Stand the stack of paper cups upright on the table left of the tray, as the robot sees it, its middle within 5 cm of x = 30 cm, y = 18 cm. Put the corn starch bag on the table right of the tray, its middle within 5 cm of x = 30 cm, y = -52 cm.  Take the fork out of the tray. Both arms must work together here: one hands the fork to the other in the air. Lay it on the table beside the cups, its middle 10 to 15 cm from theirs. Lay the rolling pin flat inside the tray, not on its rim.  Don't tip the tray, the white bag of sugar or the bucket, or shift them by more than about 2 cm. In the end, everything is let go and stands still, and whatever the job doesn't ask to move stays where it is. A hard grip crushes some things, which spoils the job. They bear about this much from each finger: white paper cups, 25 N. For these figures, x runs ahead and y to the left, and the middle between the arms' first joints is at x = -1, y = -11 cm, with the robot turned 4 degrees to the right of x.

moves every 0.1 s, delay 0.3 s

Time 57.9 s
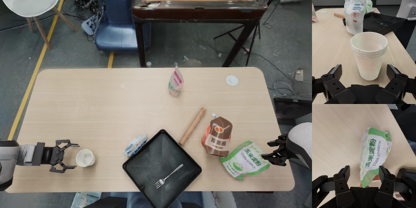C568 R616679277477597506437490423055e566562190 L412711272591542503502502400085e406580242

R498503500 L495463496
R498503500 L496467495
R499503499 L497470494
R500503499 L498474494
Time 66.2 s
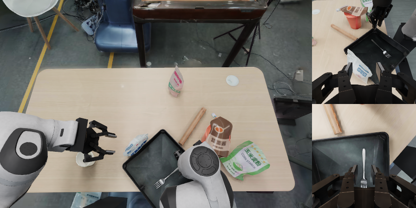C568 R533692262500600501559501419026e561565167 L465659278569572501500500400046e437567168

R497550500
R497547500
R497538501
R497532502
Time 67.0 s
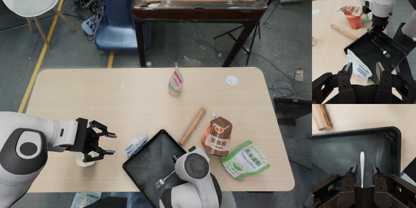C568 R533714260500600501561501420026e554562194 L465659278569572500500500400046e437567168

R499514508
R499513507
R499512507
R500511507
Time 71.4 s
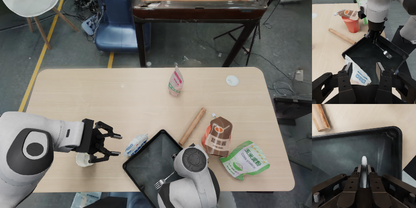C568 R532711262501600498558498419009e554562192 L471658277571571499498500400046e436567168

R484456516502514500491 L514506503500497503500
R483455517502515500491 L514506504500497503500
R485458517501514500491 L513506504500497503500
R485457518501515500491 L514506504500497503500
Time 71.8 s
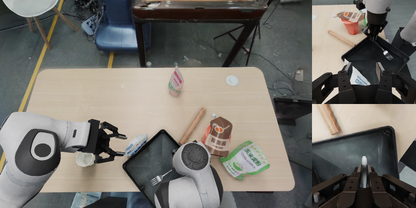C568 R530698264501600499550499413009e557563177 L475659277571570498498500400046e436567168

R485456519501516500491 L514506504500497502500
R487459518501515500491 L513506504500497502500
R487463520501516500491 L514507504500497502500
R488468520501516500491 L514507504500497503500
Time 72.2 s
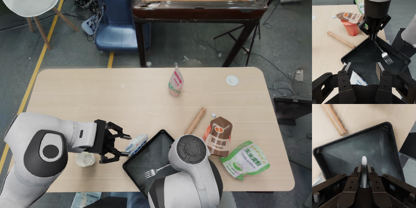C568 R525686267501600499538499408009e558564170 L479659277571571499498500400046e436567168

R489473520501516500491 L513507504499497503500
R492481517501512500491 L510506504499497503500
R493487517500512499491 L509506505499497502500
R493491517500512499491 L508506506500497502500
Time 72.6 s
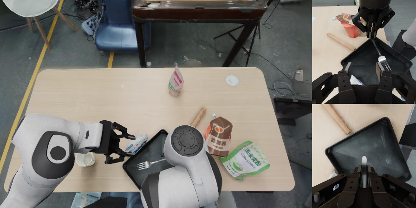C568 R521676270500600500525500403009e558565167 L483660277571570499498501400046e436568168

R492493517500512499491 L508507506500498502500e507498506
R492495518500511500491 L508507505500498502500e507498506
R492496518499511500491 L507507505500498502500
R495498516499509500491 L504507507500497502500
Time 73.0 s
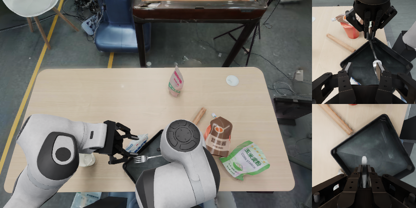C568 R518671272500600500517500401009e557565167 L486660277571571499498500400046e436568168

R495498516499508500491 L503506507500497502500
R494498517499508500491 L503507507500497503500
R494498516499508500491 L503506506500498503500
R495498515499506500491 L503506506499498503500
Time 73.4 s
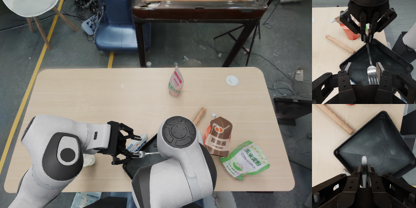C568 R516670274500600501508501400009e556565169 L488660276571570499498501400046e437567168

R497500513499505500491 L502506507499497502500
R498500512500504500491 L501505507499497502500
R499501511500504500491 L501505507500497502500
R499500511500503500491 L501505507500497502500
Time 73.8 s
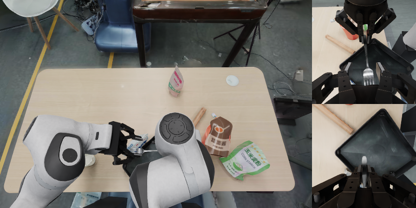C568 R515669275500600500504500400009e555564170 L489660276571571499498501400046e437567168

R499501510 L501504506
R499501508 L500502504
R500501505 L500501503
R500501503 L500499503
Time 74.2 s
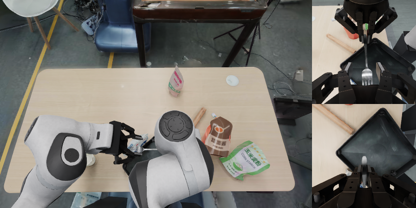C568 R515669277500600500501500400009e555564172 L489661277570571500500501400046e437567168

L500498502
L499498502
hold
hold
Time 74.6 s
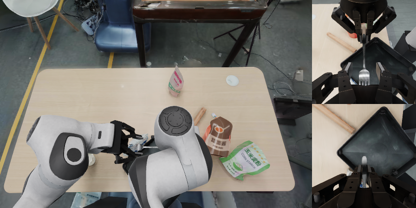C568 R514669278500600499500499400009e554563174 L489662278569572501501500400046e437567169

hold
R502500499
R502500499
R502500499
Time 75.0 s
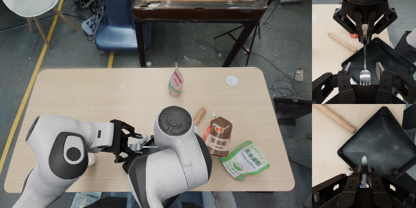C568 R514669279500600499500499400009e554563174 L489662279569572501501501400046e438567169

R501500498
R501500498
R501500498 L503502498
R501500498 L505505498
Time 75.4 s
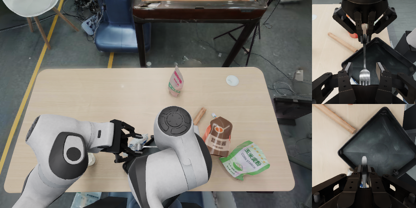C568 R514669279500600500501500400009e554563174 L489662278569572501501500400046e438567169

R501500498 L511510499
R501500498 L516515499
L520520500
L521522500
L518520500
L515516500
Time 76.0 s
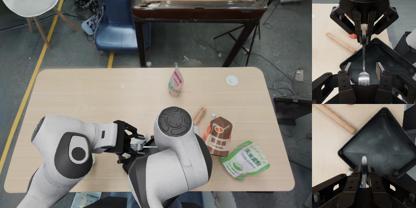C568 R514669279500600500500500400009e554563174 L492664278570572500501499400046e438566171

L509510501502501500460
L506506502502501500460
L503503502502501500460
L503501502503501500467
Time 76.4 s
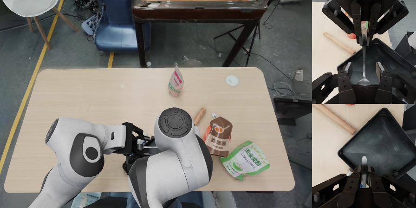C568 R515669278500600500500500400009e554564173 L497669278570572500501498400044e439565176

L502501502503501500476
L502501502503501500485
L502501501502500500493
L502501500501500500493
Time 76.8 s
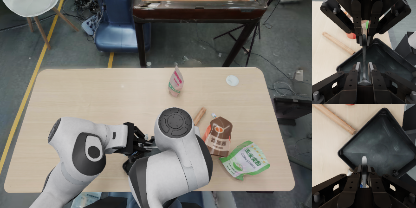C568 R515669278500600500500500400009e554564173 L497670278570572499501498400011e439565177

L501501500501500499493
R498499499
R497499499
R497499499
